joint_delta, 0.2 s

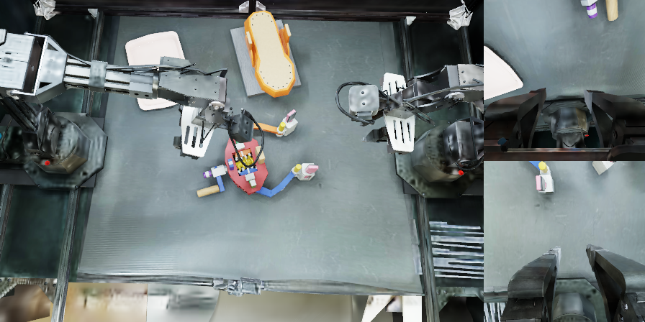R joints -1 -38 38 1 69 -1, 0 -236 202, 0 33 -94, 100 1 0, 27. L joints 0 10 2 -1 99 4, -2 154 161, -2 38 -93, -100 8 5, 45. Camera -284 22 937, 28 0 -96, 2 -100 1

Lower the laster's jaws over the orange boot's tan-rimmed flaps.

R497506502500501501501 L469528460548519560501
